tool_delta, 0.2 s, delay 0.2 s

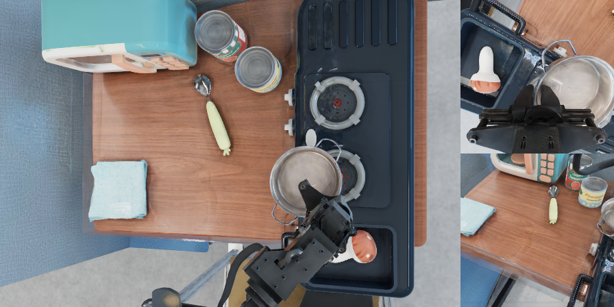R -52 629 -88, -4 100 8, -51 -9 85, 8. Camera 746, -28 96 -2, 96 28 0

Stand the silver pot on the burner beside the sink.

R470488508500499508492
